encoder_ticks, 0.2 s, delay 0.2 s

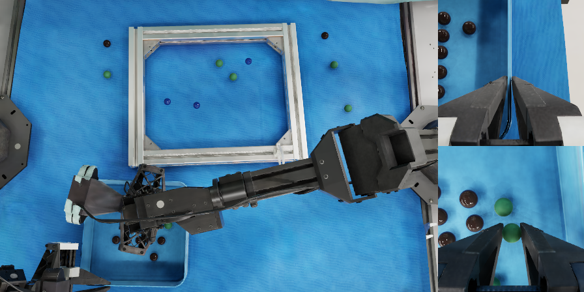R joints 13 54 -44 -7 66 26, -119 143 32, 5 26 -97, 98 -18 1, 14. L joints -65 8 44 -104 -44 54, -258 193 62, 0 -73 -68, -100 0 0, 3. Camera -159 11 791, 21 -3 -98, 2 -100 3
2200,2667,1545,1966,2799,2345,14,1313,2140,2552,864,1550,2660,3

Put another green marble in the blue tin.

2204,2677,1550,1963,2785,2350,0,1313,2140,2552,864,1550,2660,0
